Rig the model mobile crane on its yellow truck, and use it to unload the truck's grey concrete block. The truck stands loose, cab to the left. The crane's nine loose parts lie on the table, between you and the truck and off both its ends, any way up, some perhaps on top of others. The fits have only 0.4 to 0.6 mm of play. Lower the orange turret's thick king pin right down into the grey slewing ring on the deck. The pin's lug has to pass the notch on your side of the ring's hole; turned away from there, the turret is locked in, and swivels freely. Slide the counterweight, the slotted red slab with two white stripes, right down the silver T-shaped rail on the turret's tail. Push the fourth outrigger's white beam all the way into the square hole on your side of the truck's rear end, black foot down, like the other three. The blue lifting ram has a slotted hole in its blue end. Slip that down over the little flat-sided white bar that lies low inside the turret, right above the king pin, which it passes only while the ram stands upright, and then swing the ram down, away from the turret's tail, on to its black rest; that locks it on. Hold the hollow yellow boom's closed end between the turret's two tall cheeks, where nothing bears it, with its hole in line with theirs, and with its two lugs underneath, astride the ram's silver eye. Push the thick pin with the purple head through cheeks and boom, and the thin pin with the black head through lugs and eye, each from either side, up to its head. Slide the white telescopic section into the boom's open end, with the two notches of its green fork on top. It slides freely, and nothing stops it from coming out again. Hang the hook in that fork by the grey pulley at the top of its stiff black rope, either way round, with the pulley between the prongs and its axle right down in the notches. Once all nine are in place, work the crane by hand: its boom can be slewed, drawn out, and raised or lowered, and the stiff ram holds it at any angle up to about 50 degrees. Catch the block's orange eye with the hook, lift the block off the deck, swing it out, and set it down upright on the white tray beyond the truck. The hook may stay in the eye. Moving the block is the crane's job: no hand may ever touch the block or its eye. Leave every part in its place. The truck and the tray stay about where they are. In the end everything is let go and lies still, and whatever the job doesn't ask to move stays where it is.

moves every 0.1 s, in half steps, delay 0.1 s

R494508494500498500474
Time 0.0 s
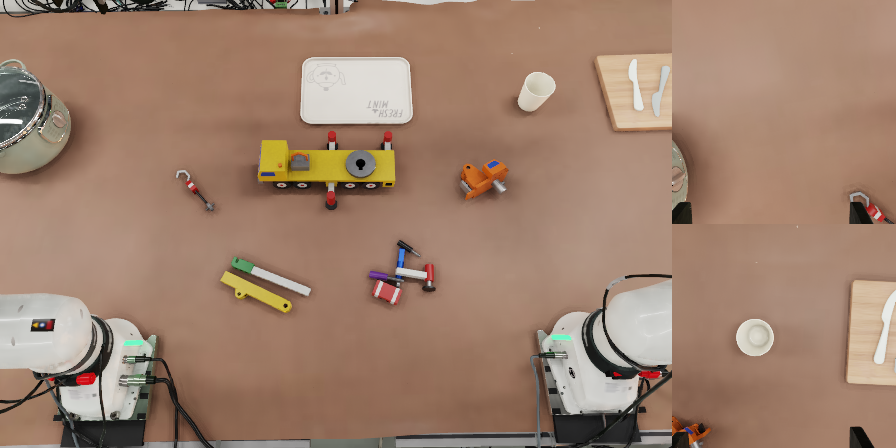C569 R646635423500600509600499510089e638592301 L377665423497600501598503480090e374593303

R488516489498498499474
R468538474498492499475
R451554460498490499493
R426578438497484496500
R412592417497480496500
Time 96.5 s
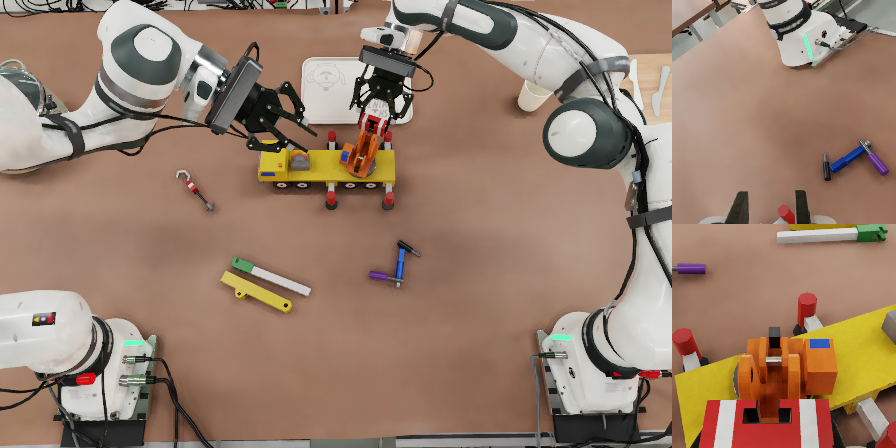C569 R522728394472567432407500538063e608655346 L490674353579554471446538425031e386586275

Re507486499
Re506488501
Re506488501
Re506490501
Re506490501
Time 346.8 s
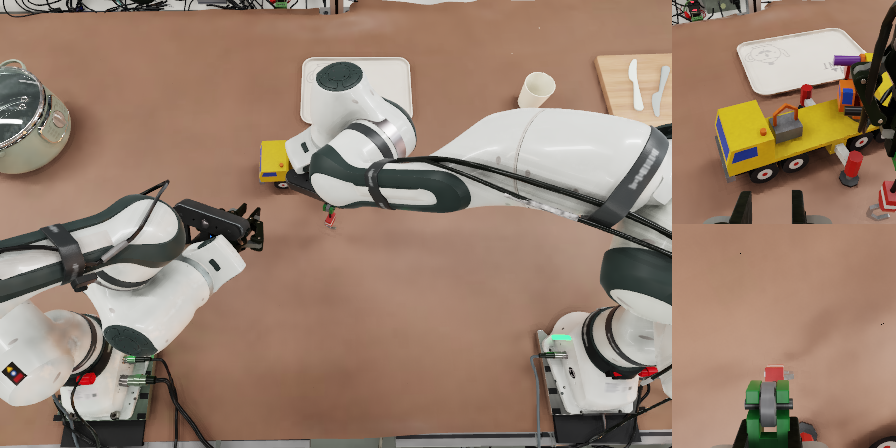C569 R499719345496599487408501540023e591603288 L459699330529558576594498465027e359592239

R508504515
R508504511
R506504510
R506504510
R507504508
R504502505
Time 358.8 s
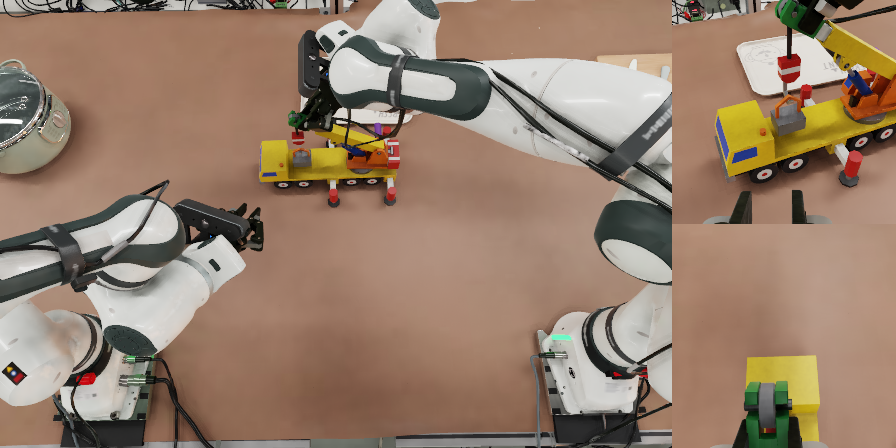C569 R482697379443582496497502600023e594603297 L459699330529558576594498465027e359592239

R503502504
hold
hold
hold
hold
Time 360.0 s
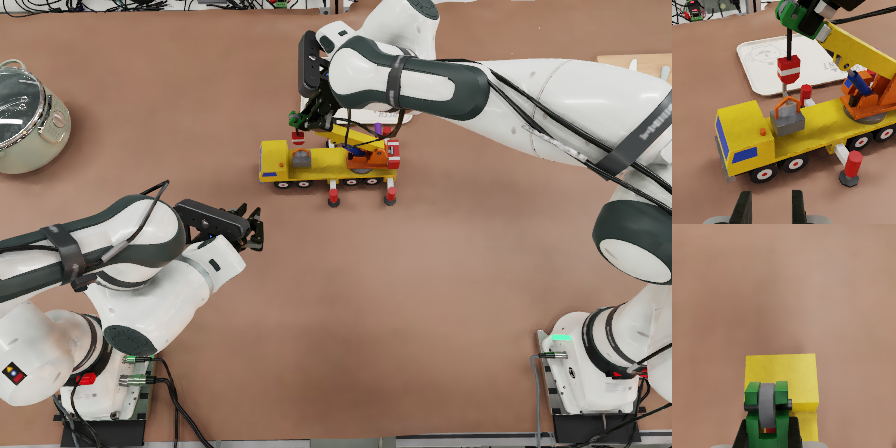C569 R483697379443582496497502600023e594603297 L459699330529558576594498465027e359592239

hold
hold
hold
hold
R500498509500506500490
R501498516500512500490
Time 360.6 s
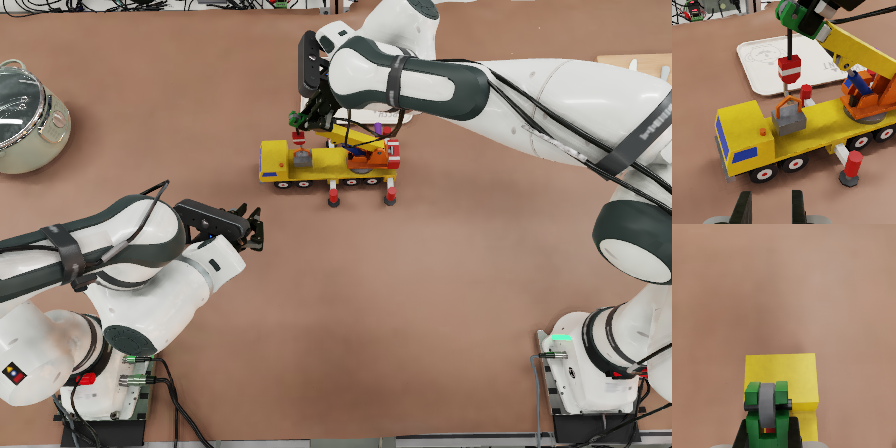C569 R483697379443582496497502600023e594604297 L459699330529558576594498465027e359592239

R500498530500524500490
R501500541502534501490
R501502546502540501490
R503504547503544499490
R507504547503544499490
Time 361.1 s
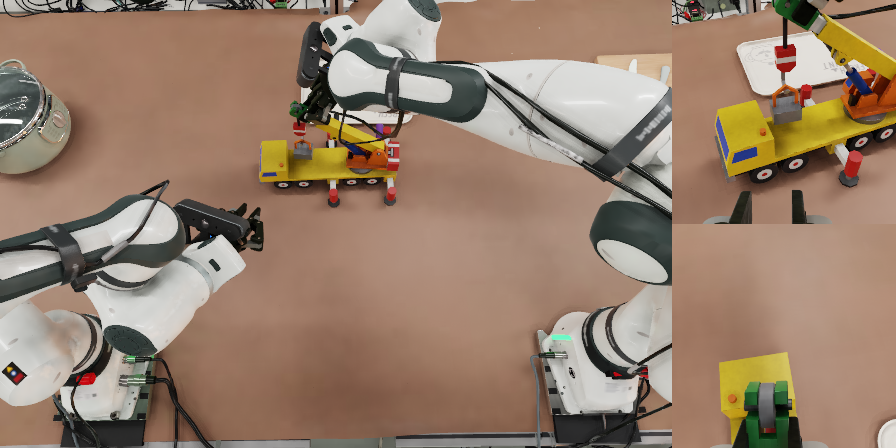C569 R483696386443582506515503599023e593604297 L459699330529558576594498465027e359592239

R508504545503544499490
R511502547503544499490
R514502546502544501490
R514502546502544501490
R516500547502544501490
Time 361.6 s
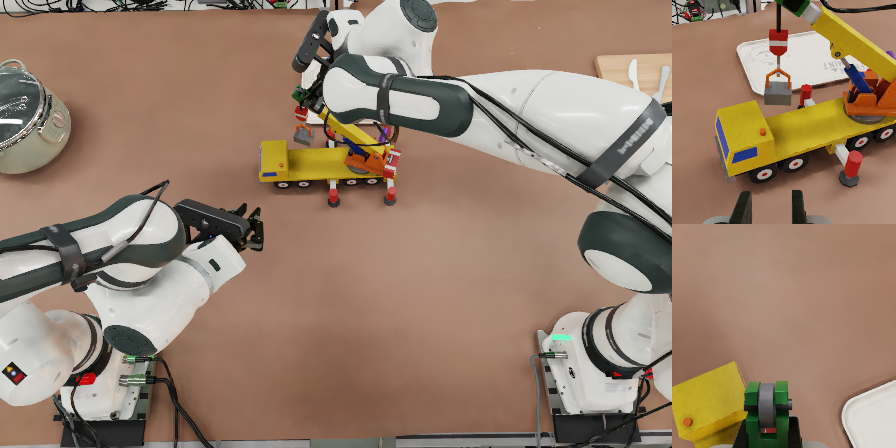C569 R485696395447582521541503591023e590605295 L459699330529558576594498465027e359592239

R519500546503544499490
R519500546503544499490
R521498545503544499490
R523498546504544502490
R523496546504544502490
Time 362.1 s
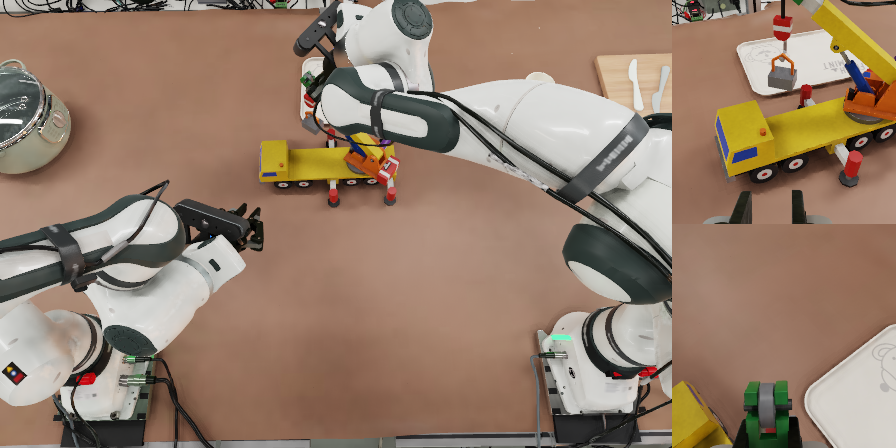C569 R490696402456583534564502577023e587607292 L459699330529558576594498465027e359592239

R525494547504544502490
R528494546504544502490
R529494544506544501490
R531492544506544501490
R533492540504544500490e472522481
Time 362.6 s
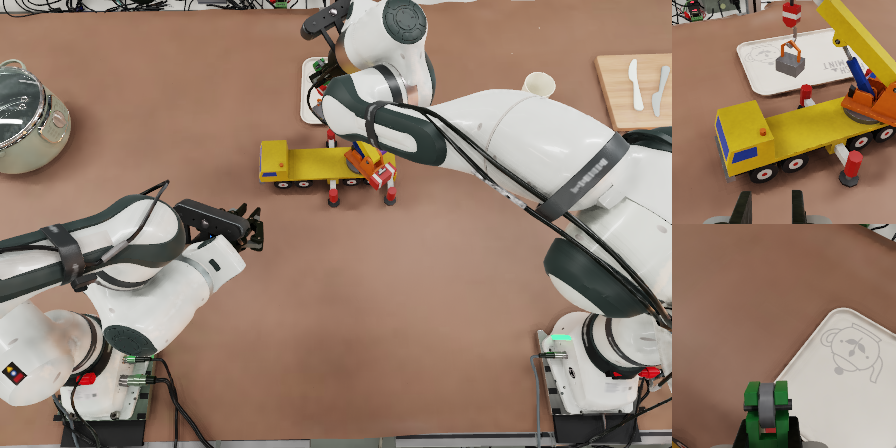C569 R496695410466583544582503557023e583610289 L459699330529558576594498465027e359592239

R536494539504544500490e472522481
R539494537504542500490
R543492534502542501490
R546494533503544499490
R541506533496540498490
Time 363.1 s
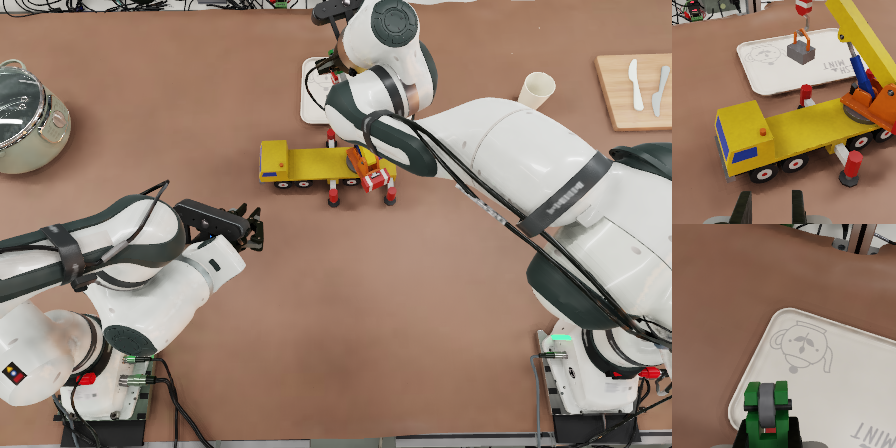C569 R503694415479583552594503534023e579613287 L459699330529558576594498465027e359592239

R539518534491536495490
R532534537485530494490
R529546540479528493490
R527554544475526496490
R525560543472524497490
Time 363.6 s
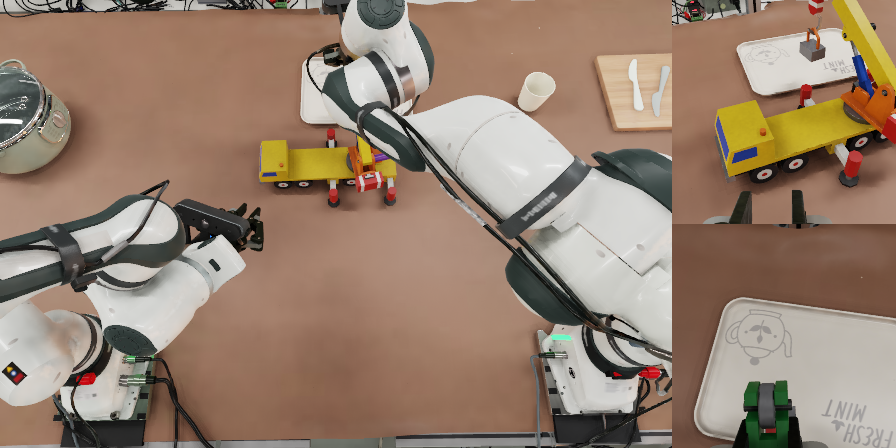C569 R510698420492589545599501515023e575618290 L459699330529558576594498465027e359592239

R523568542471520498490
R521570541471518498490
R514568537473512499490
R507562533478506499490
R503556529482504500490
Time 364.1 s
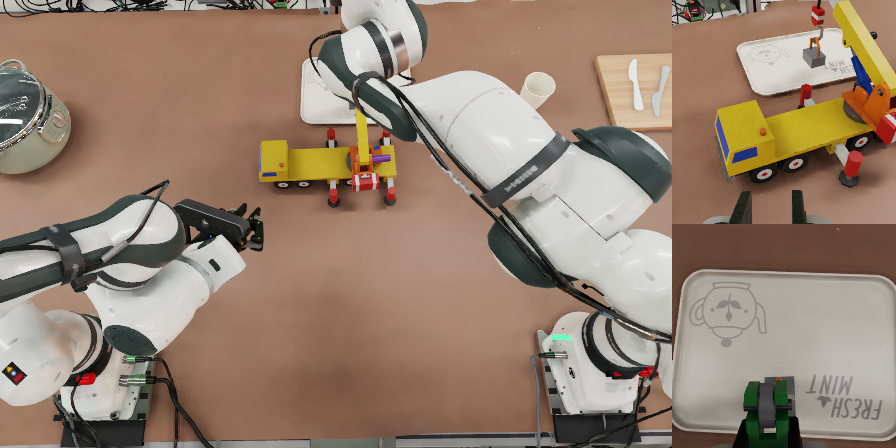C569 R513707424498596529600501505023e574625301 L459699330529558576594498465027e359592239

R500550525484502501490
R499544522488502501490
R500540521488500501490
R499536520492500502490
R500532518492500502490
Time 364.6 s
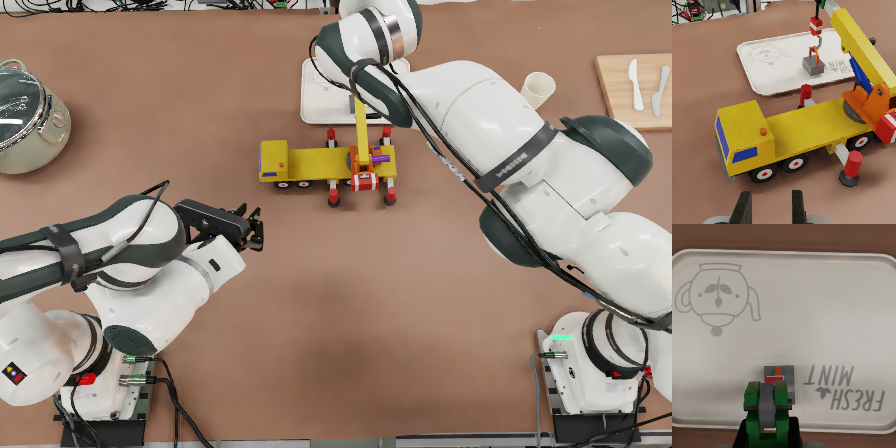C569 R513712425499598521600500504023e575630308 L459699330529558576594498465027e359592239

R501528516494500503490
R501524516
R501520516
R501518514
R501518514
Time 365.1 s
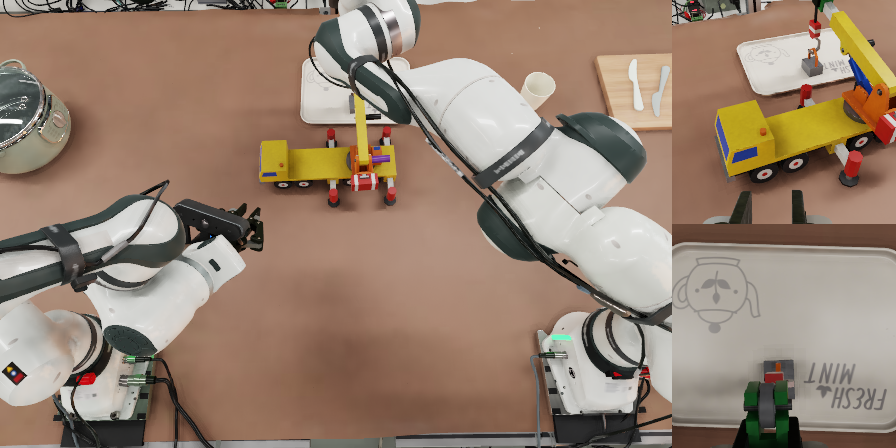C569 R513713425499598519600500504023e575633311 L459699330529558576594498465027e359592239

R501518514
R502518513
R499514511
R499508506
R498502504
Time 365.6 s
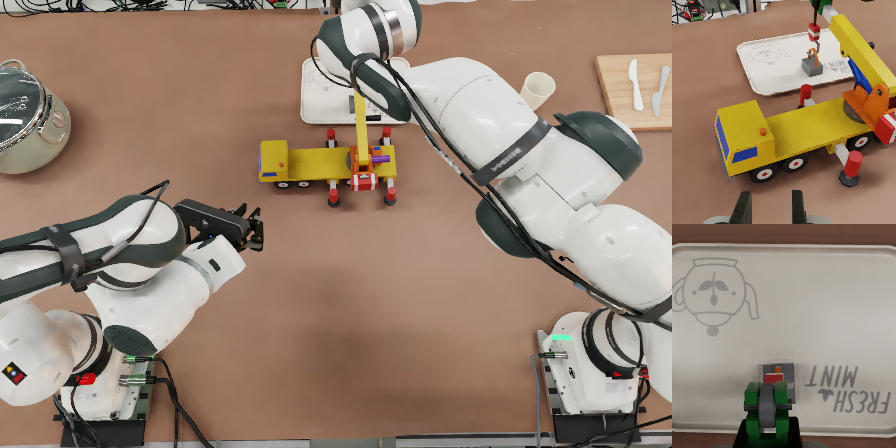C569 R514715427498598518600501503023e575634312 L459699330529558576594498465027e359592239

hold
hold
hold
hold
hold
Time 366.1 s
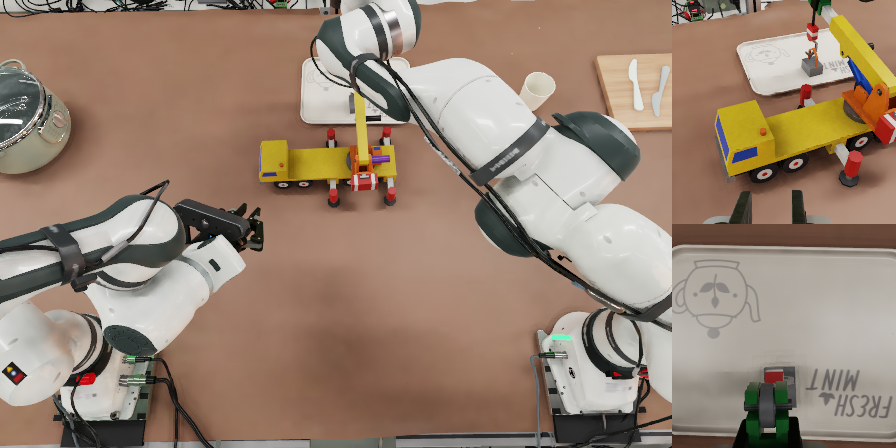C569 R513715428498598519600501504023e575635312 L459699330529558576594498465027e359592239

R500498496
R500498496
R500498496
R500498496
R501500498
R500500500
R500500500500500500519
R500500500500500500519
R500500500500500500519
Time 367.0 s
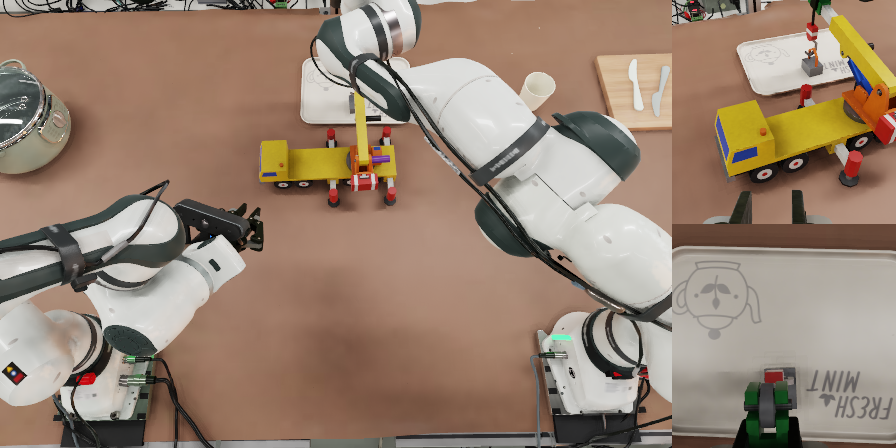C569 R513715428498598519600501505032e575635312 L459699330529558576594498465027e359592239

R501500498500500500510
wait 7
R500488496
R499474493
R500442487
R500408482
R504380480
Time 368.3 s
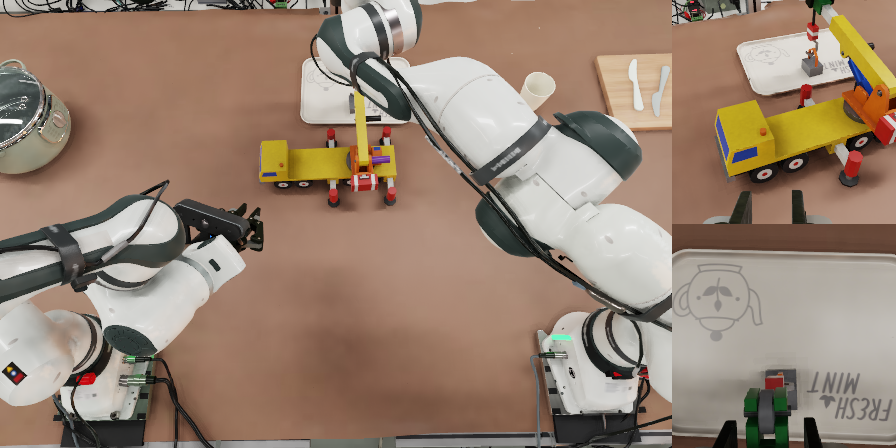C569 R513712428497598520600502505042e576633312 L459699330529558576594498465027e359592239

R507366474
R509386478
R511414483
R510452489498504495500
R511478492499504493500
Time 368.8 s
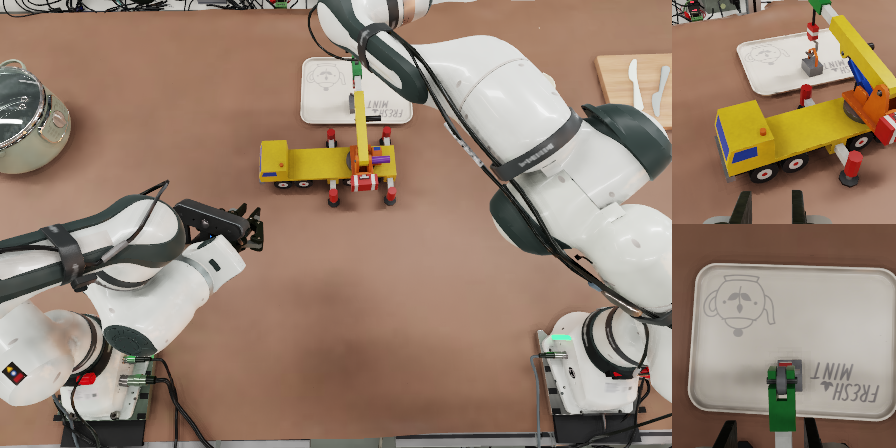C569 R513693425494598519600505506042e578627310 L459699330529558576594498465027e359592239

R509492496499504493500
R509494496501504494500
R508492498501504494500
R508492498501504494500
R506492497501504494500
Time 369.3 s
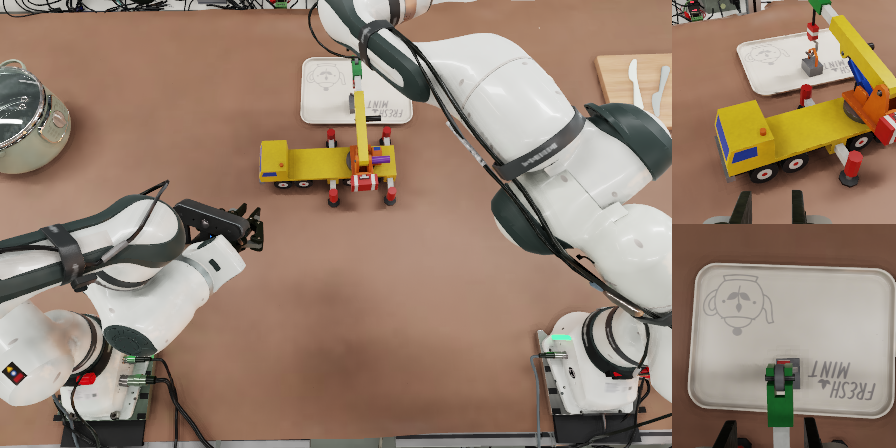C569 R513693425496598519600503506042e579626310 L459699330529558576594498465027e359592239

R502494496
R499494497
hold
hold
hold
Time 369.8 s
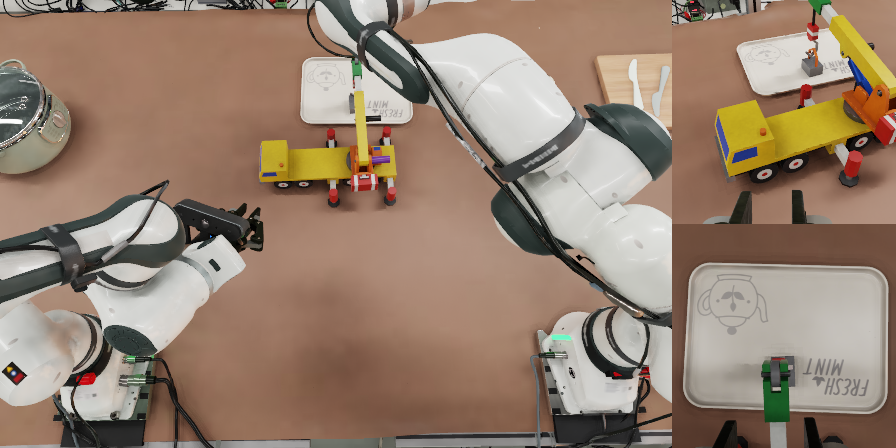C569 R513692425498598519600502505042e578626310 L459699330529558576594498465027e359592239

hold
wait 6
R503510490500500500537
R505516482500498500537
R510536451501496498536
R514554426501494498522
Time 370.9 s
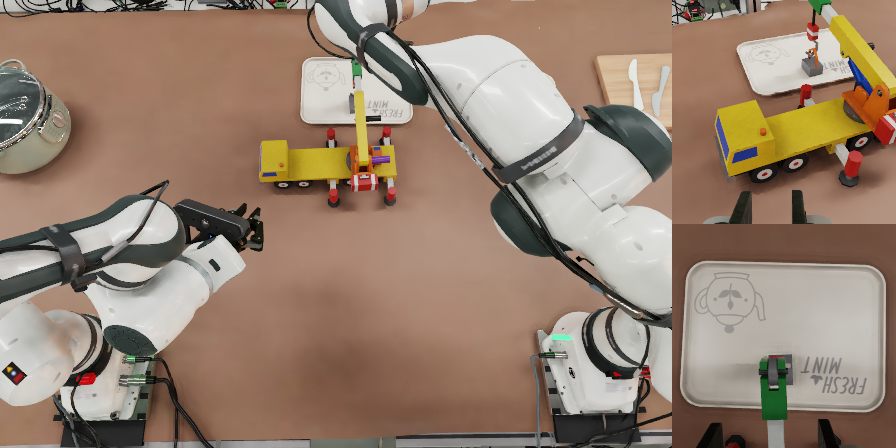C569 R514693423499598520600500504071e578625306 L459699330529558576594498465027e359592239

R523574388500490500508
R531586356497486501500
R537584348496486500500
R541578350495484502500
R536558381494486503500e546424434
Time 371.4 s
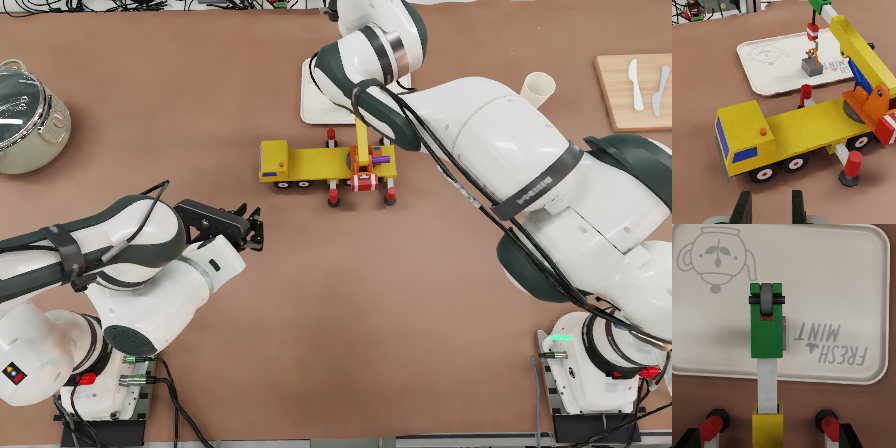C569 R516708405503597523600496508079e576618293 L459699330529558576594498465027e359592239

R532540410494488503500
R524520442494492506500
R513506462494494506500
R507500474496494507500
R501498478496494507500
